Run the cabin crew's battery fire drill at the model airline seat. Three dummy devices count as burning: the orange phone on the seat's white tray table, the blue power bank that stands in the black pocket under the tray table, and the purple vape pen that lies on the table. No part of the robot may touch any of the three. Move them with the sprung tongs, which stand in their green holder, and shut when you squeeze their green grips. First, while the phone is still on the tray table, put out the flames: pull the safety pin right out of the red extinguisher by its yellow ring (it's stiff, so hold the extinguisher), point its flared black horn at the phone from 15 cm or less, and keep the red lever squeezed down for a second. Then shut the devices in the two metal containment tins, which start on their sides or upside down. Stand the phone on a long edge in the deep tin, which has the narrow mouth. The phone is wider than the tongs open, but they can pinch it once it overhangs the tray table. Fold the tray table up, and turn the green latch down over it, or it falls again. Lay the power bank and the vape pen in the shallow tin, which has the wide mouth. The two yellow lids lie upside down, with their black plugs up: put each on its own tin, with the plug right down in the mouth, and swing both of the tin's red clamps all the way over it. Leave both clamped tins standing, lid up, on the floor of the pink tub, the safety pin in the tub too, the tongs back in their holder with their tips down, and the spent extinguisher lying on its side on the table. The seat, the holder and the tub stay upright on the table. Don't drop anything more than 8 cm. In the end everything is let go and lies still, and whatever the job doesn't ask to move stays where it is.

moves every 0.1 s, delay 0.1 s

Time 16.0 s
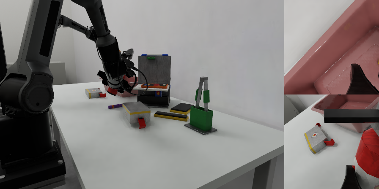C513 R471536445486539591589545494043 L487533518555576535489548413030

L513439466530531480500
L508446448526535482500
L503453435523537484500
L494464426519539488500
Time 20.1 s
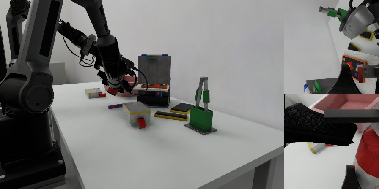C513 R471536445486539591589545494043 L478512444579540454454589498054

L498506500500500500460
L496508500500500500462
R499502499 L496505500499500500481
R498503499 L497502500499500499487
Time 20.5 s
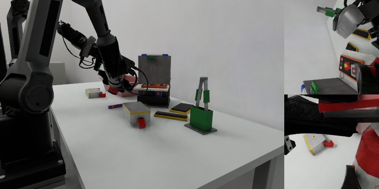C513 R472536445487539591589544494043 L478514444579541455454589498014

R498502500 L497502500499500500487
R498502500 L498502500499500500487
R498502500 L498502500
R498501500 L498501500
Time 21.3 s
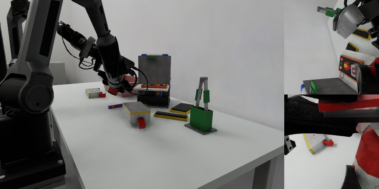C513 R472536445487539591589544494043 L477515444580540455454589498014

hold
hold
hold
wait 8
L501497500500500500540
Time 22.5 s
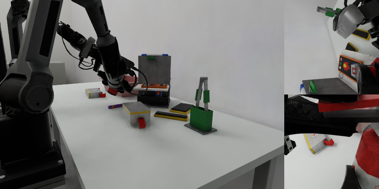C513 R471536445487539591589545494043 L477515444580540454454589497014

L503494500500500500540
R502499500 L499492503500500501531
R504498500 L494492506501500501511
R509496494497508504490 L480484512502500499500
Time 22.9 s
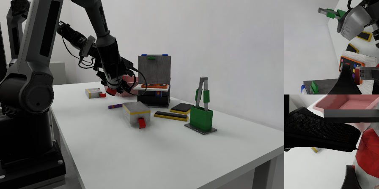C513 R470537445485539591589545495043 L477513443579540453454589497054

R514494489494515508490 L466479518504500498500
R525491477491527514490 L455481511509503493500
R533491468489536518490 L450485502514505488500
R540494460489542521490 L459490497514506488500
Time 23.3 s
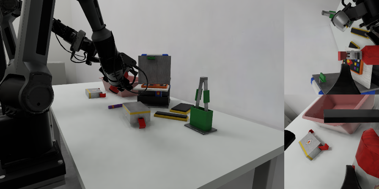C513 R476533441499543590581553476043 L466506447580537454459591502054

R542496456489544522490 L469493496513505489500
R540499451490544524490 L484496500508502494500
R536502447491543526490 L493499502505500497500
R533508443492542528490 L499500503
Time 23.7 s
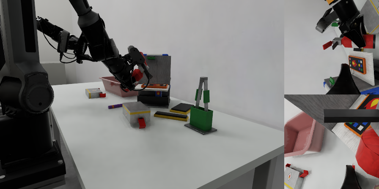C513 R490529429530555578545564438043 L456503445581534452470594515054

R532512440493542529490 L500501503
R530514437494541531490 L500501503
R527514436495540532490 L501501503
R525512438498539533490 L501501503
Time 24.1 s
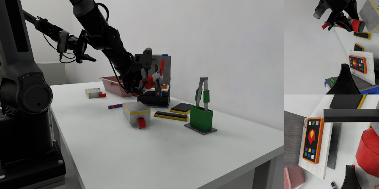C513 R501531410543571556488566425043 L456503445581533452471594516054

R523510440501537533490 L501501503
R519512445503535534490 L501501503
R516514449505533534490
R513520454506532536490
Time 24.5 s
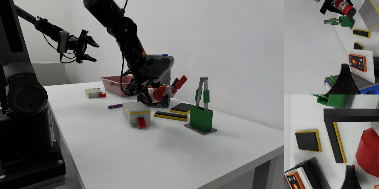C513 R512533391537584539435554446043 L456503446582534453470594516054

R510527457507532538490
R506531461508530538490
R504532463508529537490
R499535475506520528490
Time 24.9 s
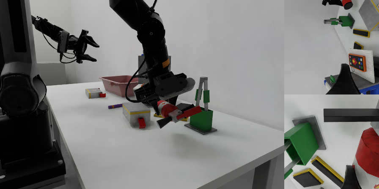C513 R520541375518592536405526481043 L456503446582534454470594517054

R495537486505512520490
R492532495503504512490
R491526500502500507490
R492516501501499504490
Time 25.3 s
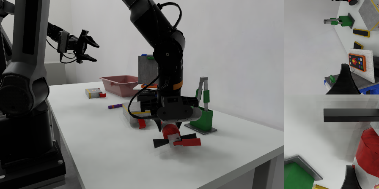C513 R522552369507592538400509497043 L456503446582534454470594517054

R491510501501499504490
R489506501501499505490
R488505502501498505490
R488505501501498505490
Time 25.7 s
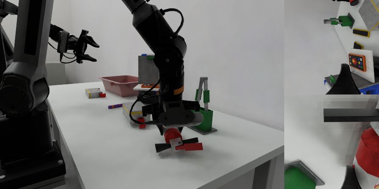C513 R523554369509592538401510498043 L456503446582534454470594517054

R488505501501498505490
R489504502501499505490
R491502502501499504490
R495501501
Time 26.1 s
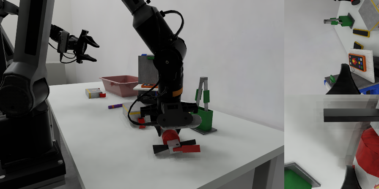C513 R521555369506592538400507497043 L456503446582534454470594517054

R497500501
hold
hold
hold
R500500500500500500540 L503499512500493500500
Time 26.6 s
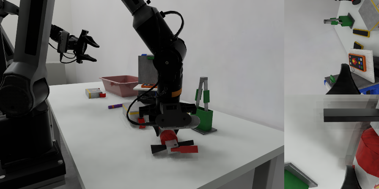C513 R520555370504592539400506496043 L456503446582534454470594517054

R500500500500500500540 L506499524500487500500
R499486497500500500540 L510499538499479500500
R499472495500500500523 L511499545498474499500
R497464499499488495507 L509499540498477499500
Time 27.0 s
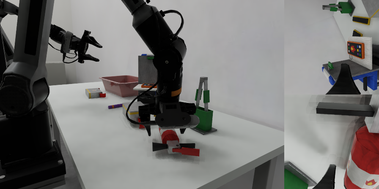C513 R519553370503592540400505497087 L458504454587535466468594513054

R498463503498475490500 L507499532499481500500
R497473510498463485500 L503498518499489500500
R495482515498456482500 L501498508499495499500
R494489518498452481500 L500497501
